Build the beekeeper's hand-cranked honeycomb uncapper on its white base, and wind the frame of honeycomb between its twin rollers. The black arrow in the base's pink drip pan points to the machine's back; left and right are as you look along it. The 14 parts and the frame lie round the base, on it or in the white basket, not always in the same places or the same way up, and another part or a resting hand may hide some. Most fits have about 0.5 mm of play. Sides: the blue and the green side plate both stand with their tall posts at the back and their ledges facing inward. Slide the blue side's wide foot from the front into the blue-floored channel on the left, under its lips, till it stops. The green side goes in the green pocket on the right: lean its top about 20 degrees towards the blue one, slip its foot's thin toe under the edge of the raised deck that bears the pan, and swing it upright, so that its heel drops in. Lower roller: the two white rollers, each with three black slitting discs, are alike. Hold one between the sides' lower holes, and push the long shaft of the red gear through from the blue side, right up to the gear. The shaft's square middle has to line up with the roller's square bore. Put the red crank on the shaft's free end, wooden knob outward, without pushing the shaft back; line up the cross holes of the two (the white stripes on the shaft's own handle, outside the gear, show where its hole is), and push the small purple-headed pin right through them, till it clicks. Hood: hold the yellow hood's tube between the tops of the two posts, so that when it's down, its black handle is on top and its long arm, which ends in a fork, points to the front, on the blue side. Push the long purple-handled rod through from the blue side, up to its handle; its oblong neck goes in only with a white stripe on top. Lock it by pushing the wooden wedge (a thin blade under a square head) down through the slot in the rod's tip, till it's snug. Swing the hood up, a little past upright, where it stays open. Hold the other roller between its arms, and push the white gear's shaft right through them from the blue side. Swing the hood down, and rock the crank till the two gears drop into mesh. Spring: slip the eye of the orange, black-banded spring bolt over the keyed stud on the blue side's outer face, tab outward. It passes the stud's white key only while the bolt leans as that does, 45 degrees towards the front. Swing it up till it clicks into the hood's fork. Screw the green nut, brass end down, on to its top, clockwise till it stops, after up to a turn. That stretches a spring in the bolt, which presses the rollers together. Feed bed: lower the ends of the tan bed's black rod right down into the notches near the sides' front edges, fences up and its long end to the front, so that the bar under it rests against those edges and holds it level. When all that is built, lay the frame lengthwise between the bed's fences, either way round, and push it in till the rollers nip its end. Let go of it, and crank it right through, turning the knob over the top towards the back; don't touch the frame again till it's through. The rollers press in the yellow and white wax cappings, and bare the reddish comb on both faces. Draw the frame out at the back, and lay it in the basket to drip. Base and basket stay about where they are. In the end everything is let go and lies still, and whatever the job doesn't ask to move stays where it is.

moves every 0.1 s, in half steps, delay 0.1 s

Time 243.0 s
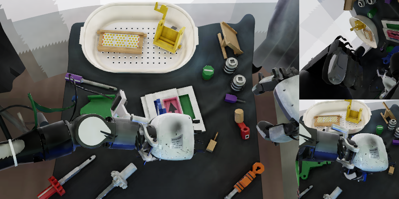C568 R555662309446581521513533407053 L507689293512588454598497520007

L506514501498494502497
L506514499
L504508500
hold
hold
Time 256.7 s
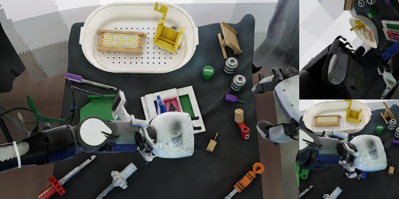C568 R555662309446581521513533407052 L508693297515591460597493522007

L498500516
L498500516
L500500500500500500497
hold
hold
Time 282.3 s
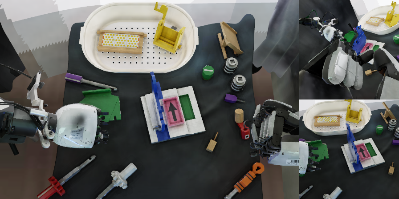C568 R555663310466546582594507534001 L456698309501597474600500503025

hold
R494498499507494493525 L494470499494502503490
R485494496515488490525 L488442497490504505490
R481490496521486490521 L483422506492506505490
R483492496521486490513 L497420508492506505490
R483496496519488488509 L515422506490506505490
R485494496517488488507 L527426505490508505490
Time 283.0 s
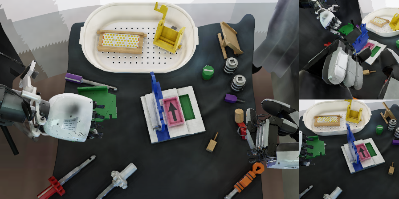C568 R552662308461538584590494544017 L454684307496592462600505500025

R483492496519486488505 L539430504490510505490
R485492496521486488505 L549436503490510503490
R486494498519488488505 L555436502490510503490
R483494496519488488500 L559442502488510505490
R483492496519486490500 L564446501488508505490
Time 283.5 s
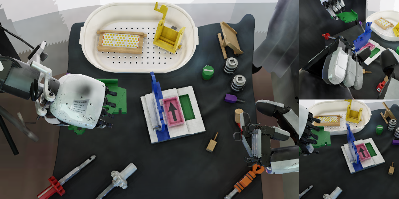C568 R549661306455529584582477552019 L462668305490586450600509495025

R483492496519486490500 L568448501488508505490
R484492498519486488500 L572452500490510503490
R484494498519488488500 L576458500490510503490
R483492496519488490500 L578460498488508505490
R490494497512492495500 L552476500494506503490
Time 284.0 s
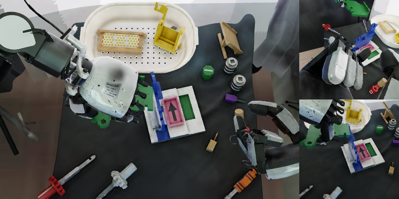C568 R545660305447521582572459557019 L479656304484578440599512489025

R490494499512492495500 L554482500496506502490
R488494497517488490500 L564480497490504503490
R483494496519486488500 L576476498490504503490
R488494497512492495500 L560482498494506501490
R488494497513492495500 L562488497494506501490
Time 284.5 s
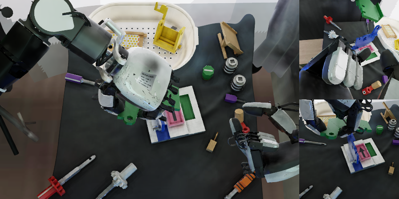C568 R543659304441516579564448557019 L491651304480574436598513485025

R486494498517488490500 L570490497492504503490
R483492496519488490500 L578494496490502505490
R488492499512492495500 L558496494494504503490
R481494496515488490500 L532500495
R475492493523482486500 L512502499
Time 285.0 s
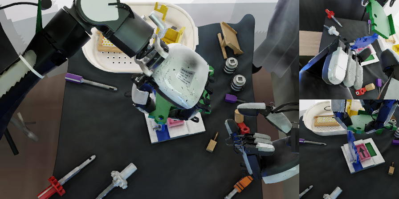C568 R540659303436511576554437555019 L504649303476571433597514481025

R469490489529478485500 L500502504
R469488489529476485500
R473490489528476483500
R471488489528478483500
R471490495521484488500
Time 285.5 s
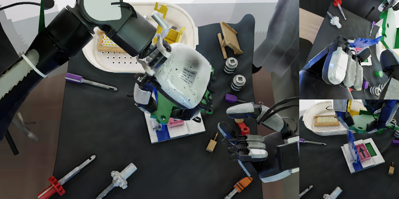C568 R535657301424505564532416545019 L504649303477570433597514481025

R474492501512490495500
R478496504508492497500
R478498504508492497500
R478496504508494495500
R480496504508494495500
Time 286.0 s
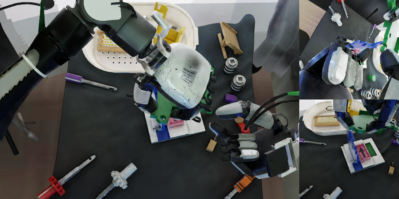C568 R531657302420504560525412540019 L504649303477570433597514481025

R484496502506494497500
R490498499
R494498499
R496498500
hold
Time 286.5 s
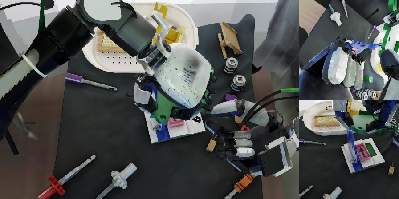C568 R529656302418504558523410538019 L504649303477570433597514481025

hold
hold
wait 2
R491500513
R482498522
R478498524
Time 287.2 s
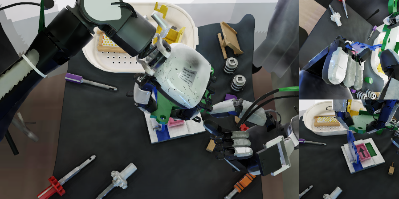C568 R527656303418504557523411539019 L504649303477570433597514481025

R480498522
R486500518
R489498513
R489498513
R489498513
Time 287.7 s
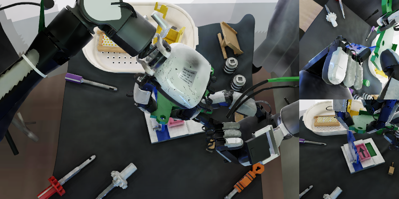C568 R524656307418504557523411539019 L504649303477570433597514481025

R487500511
R489500509
R493500507500500502479
R498500504500500502479
R502500504500502500489
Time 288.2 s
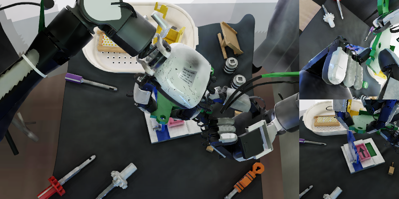C568 R522656309418504557523411538008 L504649303477570433597514481025

hold
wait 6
L500500500500500500524
L500500500500500500524
L500500500500500500518
L500500500500500500511
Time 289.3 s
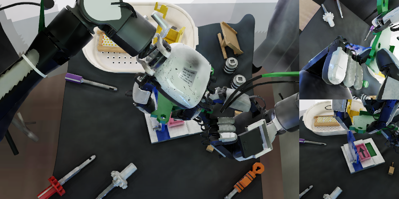C568 R522656309418504558523411539008 L504649303477570433597514481034

L500500500500500500508
L500500500500500500506
L500500500500500500505
L500500500500500500505
L500500500
L500500500
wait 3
R498512502490512505496 L494464515500492498500
R498524504483524510496 L487428530502486496500
